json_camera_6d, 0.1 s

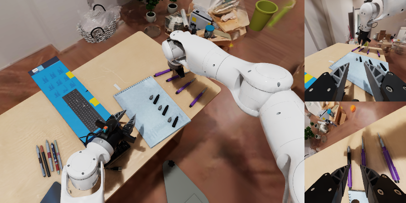R 102 -153 930, 7 15 99, 37 91 -16, 29. L -85 47 714, 42 -59 69, 90 37 -22, 36. Camera 763, 0 -53 -85
{"right": {"position": [0.102, -0.153, 0.930], "rotation": [0.926, -0.378, -0.005, 0.373, 0.914, -0.160], "gripper": 0.029}, "left": {"position": [-0.085, 0.047, 0.714], "rotation": [0.127, -0.717, -0.686, 0.900, 0.373, -0.224], "gripper": 0.036}}

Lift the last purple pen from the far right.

{"right": {"position": [0.079, -0.157, 0.929], "rotation": [0.950, -0.313, 0.015, 0.313, 0.946, -0.083], "gripper": 0.030}, "left": {"position": [-0.085, 0.047, 0.714], "rotation": [0.126, -0.717, -0.686, 0.900, 0.373, -0.224], "gripper": 0.036}}
